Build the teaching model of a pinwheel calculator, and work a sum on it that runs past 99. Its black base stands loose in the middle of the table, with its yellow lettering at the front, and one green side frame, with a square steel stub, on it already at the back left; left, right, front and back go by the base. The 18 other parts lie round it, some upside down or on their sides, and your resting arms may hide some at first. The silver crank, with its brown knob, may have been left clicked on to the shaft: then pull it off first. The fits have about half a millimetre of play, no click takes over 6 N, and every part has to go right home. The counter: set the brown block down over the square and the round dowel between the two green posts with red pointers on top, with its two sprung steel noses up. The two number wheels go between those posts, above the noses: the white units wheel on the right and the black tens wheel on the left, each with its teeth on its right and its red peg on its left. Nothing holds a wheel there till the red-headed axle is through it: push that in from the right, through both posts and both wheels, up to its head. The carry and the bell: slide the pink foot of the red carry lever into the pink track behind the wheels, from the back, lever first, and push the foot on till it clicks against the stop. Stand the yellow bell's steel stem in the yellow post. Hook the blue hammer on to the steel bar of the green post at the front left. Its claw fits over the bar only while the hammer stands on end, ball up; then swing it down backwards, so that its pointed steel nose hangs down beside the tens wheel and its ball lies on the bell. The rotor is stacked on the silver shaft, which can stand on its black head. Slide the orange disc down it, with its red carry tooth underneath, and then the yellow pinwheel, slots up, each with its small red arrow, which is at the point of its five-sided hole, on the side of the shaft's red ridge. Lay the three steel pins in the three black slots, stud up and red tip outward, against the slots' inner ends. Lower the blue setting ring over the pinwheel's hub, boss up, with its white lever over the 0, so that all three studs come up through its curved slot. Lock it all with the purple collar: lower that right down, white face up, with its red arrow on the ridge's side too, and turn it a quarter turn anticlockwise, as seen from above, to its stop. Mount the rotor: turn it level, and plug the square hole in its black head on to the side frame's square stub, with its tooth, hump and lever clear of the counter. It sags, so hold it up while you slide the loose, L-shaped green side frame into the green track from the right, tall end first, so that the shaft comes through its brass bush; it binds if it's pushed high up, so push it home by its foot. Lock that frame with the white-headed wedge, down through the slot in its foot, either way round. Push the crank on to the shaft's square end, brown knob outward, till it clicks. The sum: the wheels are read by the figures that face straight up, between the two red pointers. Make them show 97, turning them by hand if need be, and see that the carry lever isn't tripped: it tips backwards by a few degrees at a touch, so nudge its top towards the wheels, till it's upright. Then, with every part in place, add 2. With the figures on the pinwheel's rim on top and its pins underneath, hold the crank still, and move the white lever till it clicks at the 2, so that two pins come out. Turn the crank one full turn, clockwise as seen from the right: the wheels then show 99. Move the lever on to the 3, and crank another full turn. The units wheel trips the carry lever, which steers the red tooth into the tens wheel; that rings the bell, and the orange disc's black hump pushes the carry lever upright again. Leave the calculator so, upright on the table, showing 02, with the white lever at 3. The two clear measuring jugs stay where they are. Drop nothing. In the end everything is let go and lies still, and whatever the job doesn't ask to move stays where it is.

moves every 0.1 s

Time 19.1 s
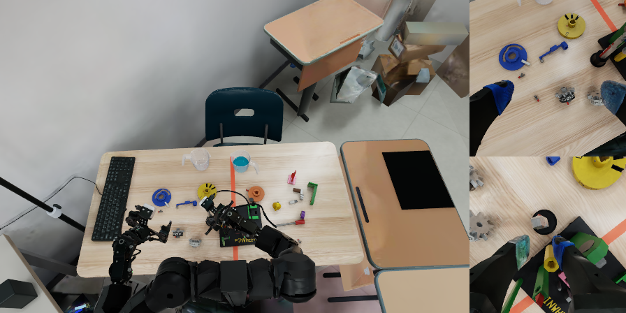C560 R471788341461587530562501578024e538740298 L425760334530567568592500460092e415718245

Re502498504
hold
hold
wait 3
R498505502500499500500
